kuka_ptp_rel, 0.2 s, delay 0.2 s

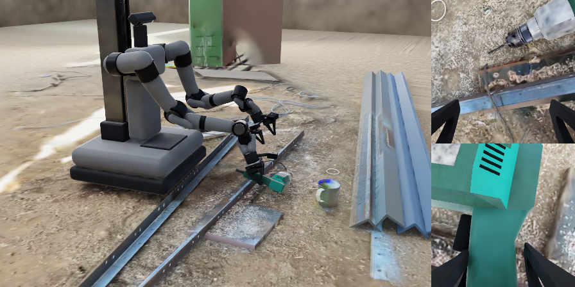R joints -6 -26 0 -70 -31 61 -1, 557 -57 85, 41 -6 -91, 14 -98 12, 46. L joints -7 18 -16 -116 -23 83 -29, 525 192 197, 49 3 -87, -37 -90 -24, 88. Camera 950 -1722 877, -32 88 -34, 94 34 0

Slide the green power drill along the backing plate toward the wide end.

R: PTP_REL {A1 1.68, A2 4.46, A3 -1.72, A4 -4.22, A5 0.25, A6 -1.70, A7 -2.87}
R: GRIP(2.1)
L: GRIP(89.1)
